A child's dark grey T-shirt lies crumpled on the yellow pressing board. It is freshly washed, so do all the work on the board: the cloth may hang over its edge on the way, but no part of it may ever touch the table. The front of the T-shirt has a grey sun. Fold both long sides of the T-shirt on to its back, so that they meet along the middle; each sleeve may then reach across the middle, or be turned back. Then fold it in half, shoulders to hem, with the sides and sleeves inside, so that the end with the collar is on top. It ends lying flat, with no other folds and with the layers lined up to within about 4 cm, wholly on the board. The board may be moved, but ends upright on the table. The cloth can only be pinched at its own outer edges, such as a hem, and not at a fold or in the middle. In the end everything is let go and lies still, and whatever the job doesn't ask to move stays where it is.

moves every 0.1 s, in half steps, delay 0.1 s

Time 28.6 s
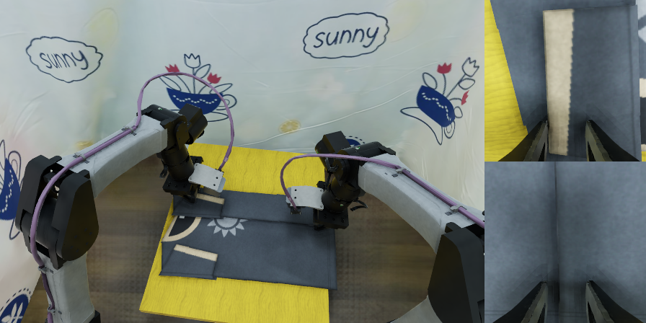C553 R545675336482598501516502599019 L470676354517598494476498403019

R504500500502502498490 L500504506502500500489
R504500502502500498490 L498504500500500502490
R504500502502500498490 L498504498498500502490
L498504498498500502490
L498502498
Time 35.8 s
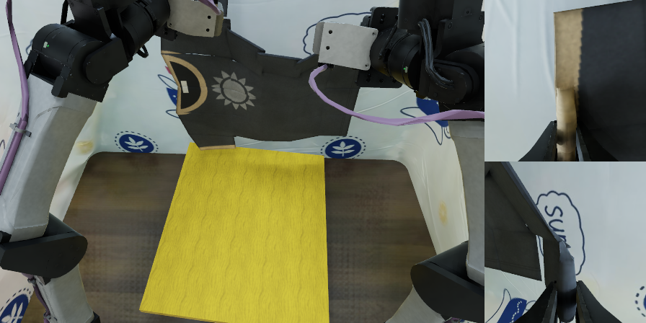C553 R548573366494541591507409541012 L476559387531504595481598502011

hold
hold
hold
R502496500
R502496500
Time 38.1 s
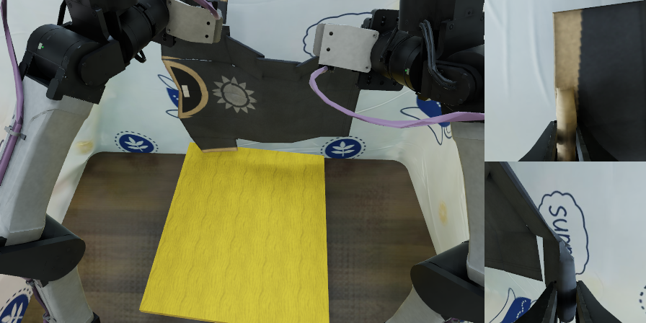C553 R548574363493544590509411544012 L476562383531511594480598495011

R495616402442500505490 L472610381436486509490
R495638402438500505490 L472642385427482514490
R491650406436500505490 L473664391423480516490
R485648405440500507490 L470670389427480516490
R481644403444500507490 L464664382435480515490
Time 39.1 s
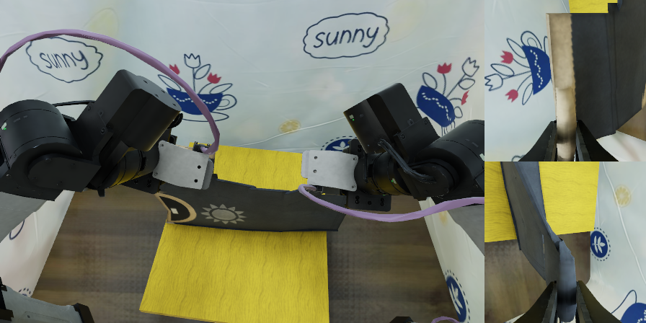C553 R545619326489585551511450586012 L469608333518572568476570432011

R484620389462504506490 L472616389476480503490
R483616395466506504490 L471612393480482499490
R487612397470508503490 L469604397480482497490
R489608400474508501490 L469604401470480496490
R491606402476510501490 L471602403460478496490
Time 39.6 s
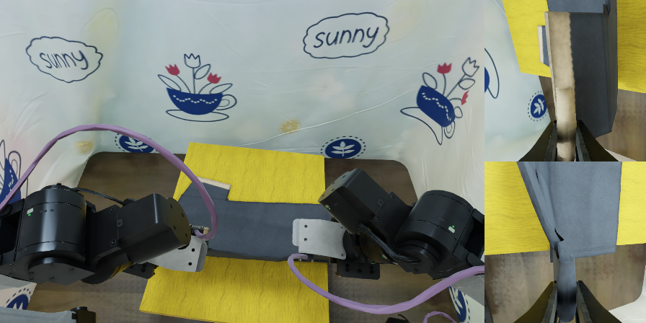C553 R541641306485593535511466594012 L466631309516581556479558421011

R496598414474510501490 L476596413452478502490
R498590426472512499490 L478588419448480509490
R502560458462512500490 L486556457459486512490
R505538482454508500490 L489532489471492515490
R509510516450504500490 L498500542481502519490
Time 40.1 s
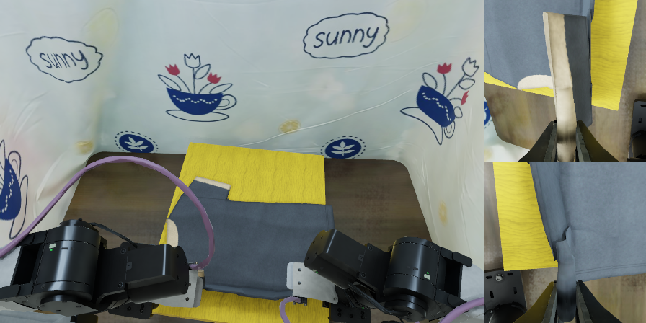C553 R539656293482596522516481597012 L463646296514592536490537408011

R510492532448492501490 L504480582487512521490
R506486536454484502490 L511478610481522519490
R509492530458478504490 L514492615471534517490
R511510515462476504490 L515526609463540514490
R511516511464478504490 L519552601458542508490
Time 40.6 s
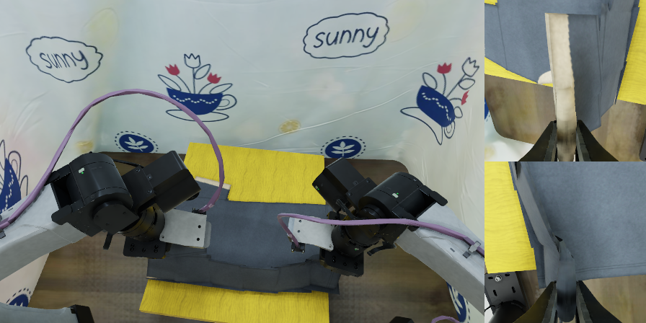C553 R541655308481598503524502597012 L464643317506596526492527404011

R508526506466482502490 L520578583458542502490
R508530500468484502490 L524588575460538498490
R506526492470486503490 L523596561466532494490
R503522488474488503490 L523596551473528489490
R499516482478490503490 L518588535481522487490
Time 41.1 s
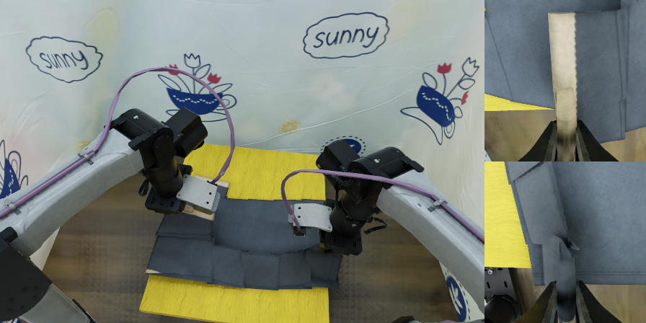C553 R542660314481598490519514597012 L466658336507600504479506402011

R499512478480492503490 L513584521483518489490
R499508476482494503490 L510568509486514493490
R501508476482496501490 L508552506488512495490
R503508476482496501526 L504536498490510497526
R503508476482496499526 L500526492488508499526
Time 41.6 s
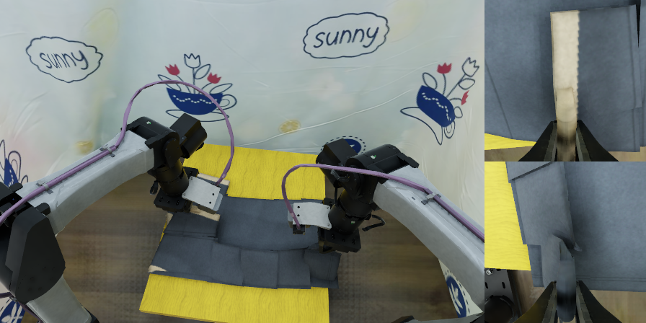C553 R542661315479597488517516597014 L468669341514599501473505404013

R503508474482496499520 L497522488488506501520
R503506472480496499500 L495520484486506503500
R505504472482496499500 L493520482484504503500
R505502474486496499500 L493520480484504505500
R505498482490498499500 L493518482486504505500
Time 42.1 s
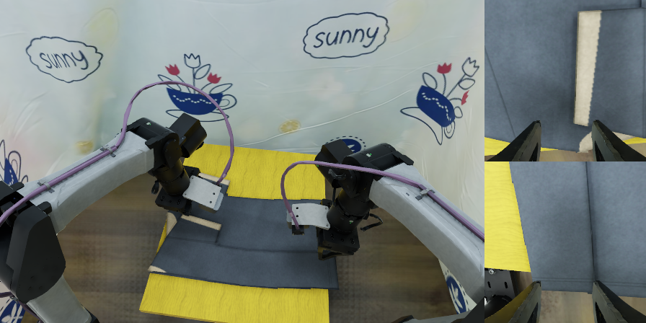C553 R542662314479596483515520597036 L469670342515599501471506404036

R503498488 L493514482488504505500
R502500494 L493506486492502502500
L496502490
L498502496
hold
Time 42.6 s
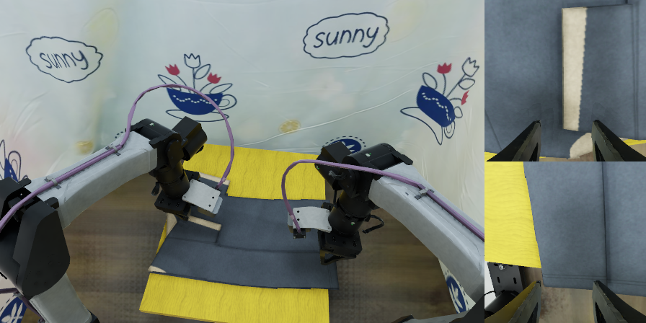C553 R542662312480596479515524596036 L468672340514599495470500405036

hold
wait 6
R500494504 L500492502
R502488504 L498486502
R506472508504502500500 L500472502
R512462505 L500456506
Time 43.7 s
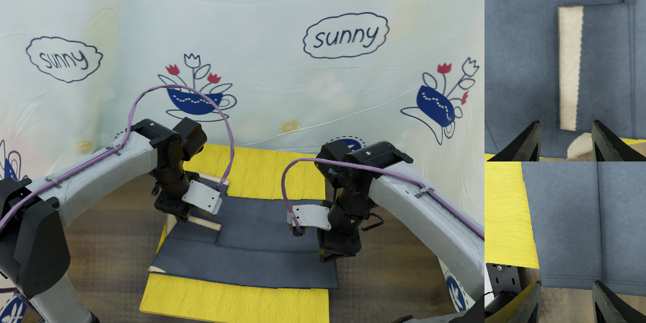C553 R542661313479596481515522596036 L468672339513599494470499405036

R533448514514512497500 L517446513502496498500
R551442521524522495500 L531446516500494496500
R584438540532538490500 L559464523498488494500
R607434553535552488500 L581480526496484492500
R626436570531564486500 L607492527493482488500
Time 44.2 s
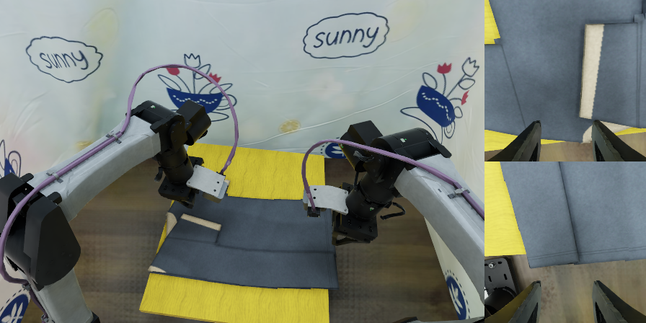C553 R550650320477597497529510595036 L473664345516599496473501404036

R632442576523570485500 L620498530495478486500
R620452572517566485500 L612496530495478486500
R605462565511560485500 L601494527497478486500
R578478546507546488500 L575490518497482488500
R558484531505534490500 L557490511498486492500
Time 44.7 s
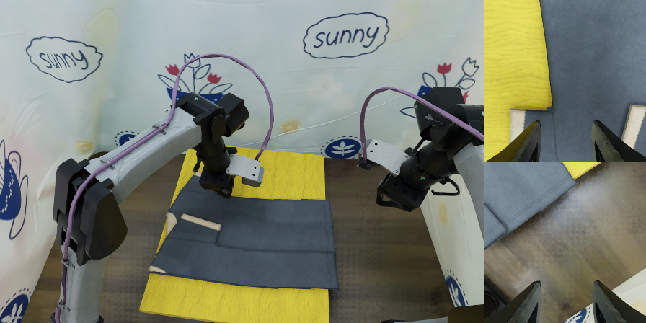C553 R573638334487597519566494575036 L494666352523597496483500401036

R533490516504520492500 L534488502500490494500
R520494509502512494500 L522490499500494496500
R512498503502508496500 L514490493
R510500501500506496500 L514490495
R510500501500506496500 L514490495
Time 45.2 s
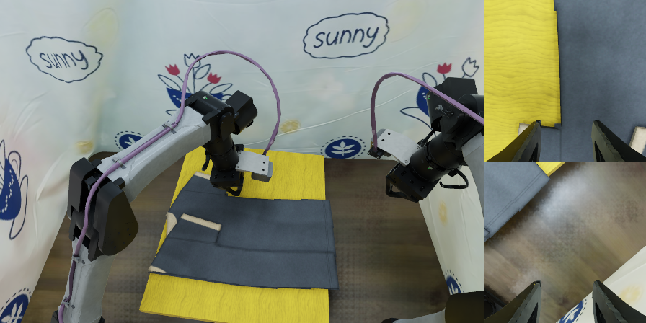C553 R578637336491597522573492568036 L498666353524597496488499401036

R508500502500504496500 L514490495
R508500502 L512492497
R506500502 L508492500
R504500502 L504494502
L502496502
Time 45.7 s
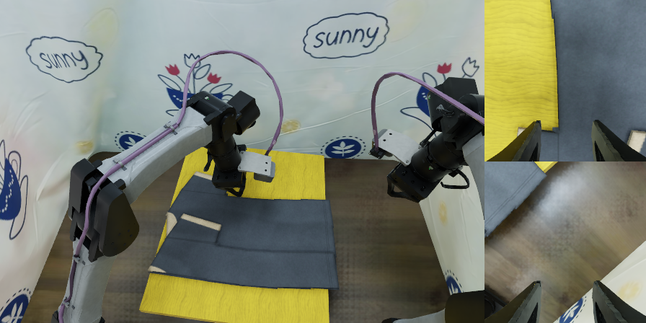C553 R579637336493597522574491567036 L499665353525597496488499401036

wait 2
L502510500
L502520500
L504544500
L504560498502498500500
L506558502
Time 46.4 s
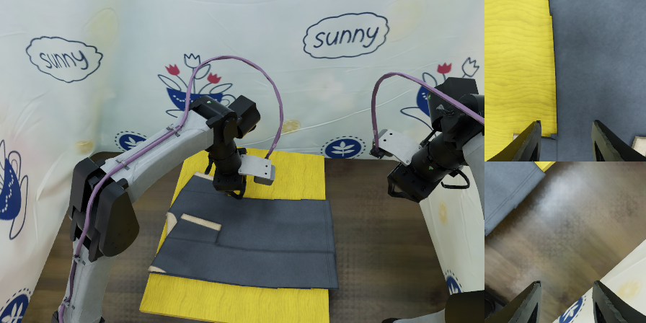C553 R579637336493597521574491567036 L499670352524597494489497401036

L508542506508498496500
L511518513510498492500
L509508512510498494500
L506500510508498494491
L504500508508500496491
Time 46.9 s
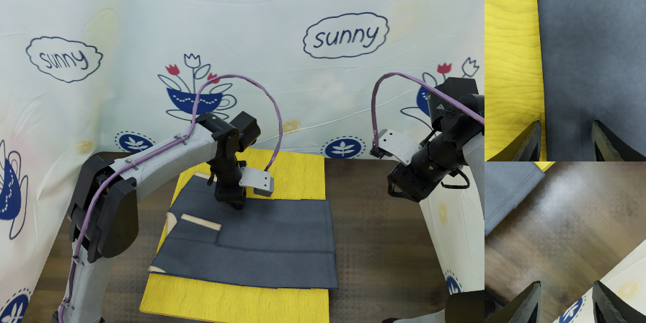C553 R579637336493597522574491567036 L499678351523597493490496401034

L504500510508500496494
L500502508506500498500
L498502506
L498502504
L498502504504500500473
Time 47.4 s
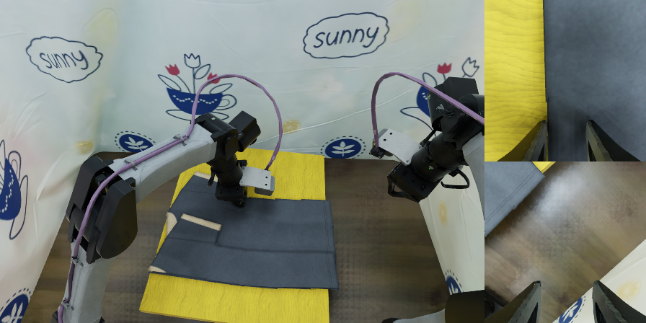C553 R579637337493597522574490567036 L500678352525597495490498401028

L498502504502500500473
L496506500500500502489
L494502498500500502490
L494502498500500502490
L494502496
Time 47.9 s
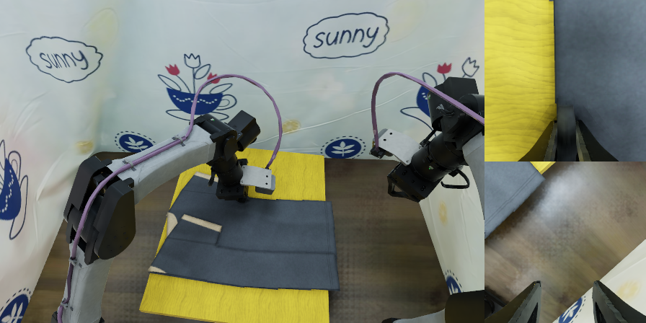C553 R579637337493597522574490567036 L501678353527596498490500401011

L494502496
L494502496
L494502496
L494502496
L494502496
L496502496
L496502496
L496502496
L496502496
L496502496
L496502496
L496502496
L498502496
L498502496
hold
L500490496
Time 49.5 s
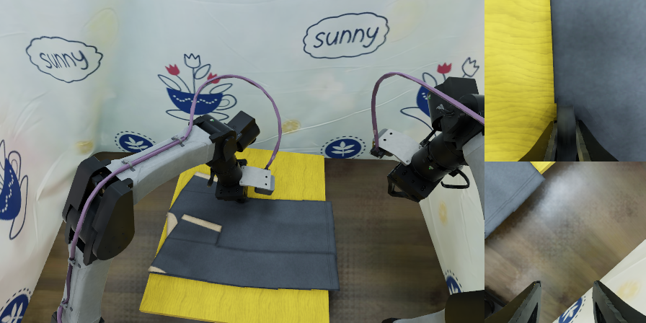C553 R579637337493597522574490567036 L500678352527596498490500401011

L500480492
L499454482
L503428474506500498490
L506398456518500493490
L511370443529500487490
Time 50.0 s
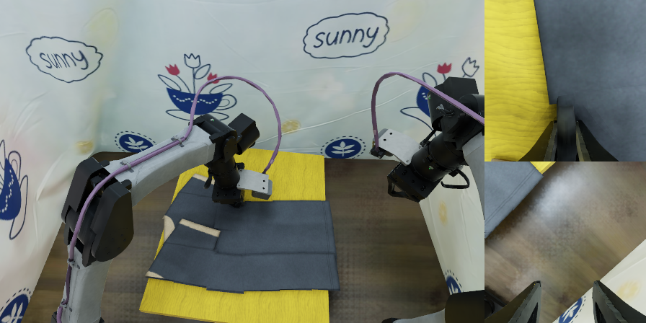C553 R579637337493597522574490567036 L497677348521598494490496401011

L510380423547500482490
L510410415559498481490
L510464421569496481490
L523494443577494476490
L533516474571492472490
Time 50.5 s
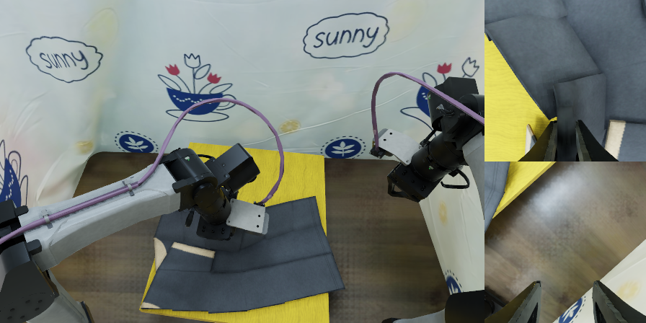C553 R579637337493597522574490567036 L492664325521596518483522404011

L542520494563490471490
L551500517548490468490
L556480529538490464490
L558458533526490463526
L551456527518492467526
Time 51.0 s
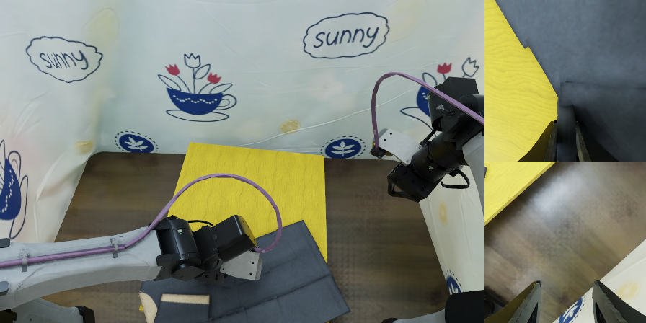C553 R579637337493597522574490567036 L490675318521588542481546413014

L547456522513496471520
L545460518511498473500
L543462516509498476500
L541462514509498476500
L537464512509498478500
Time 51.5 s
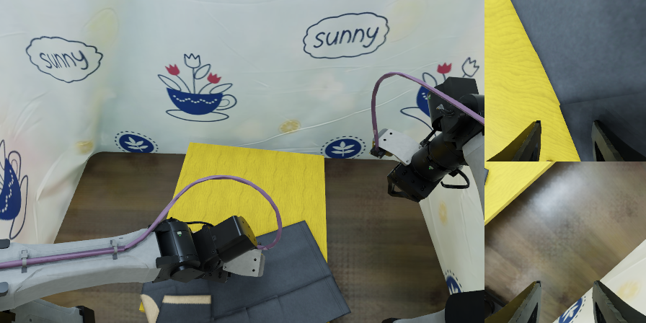C553 R579637337493597522574490567036 L492674320524586546485550415036

L531468510507500482500
L522476509505500488500
L516486507504500492500
L510492503
L504498502
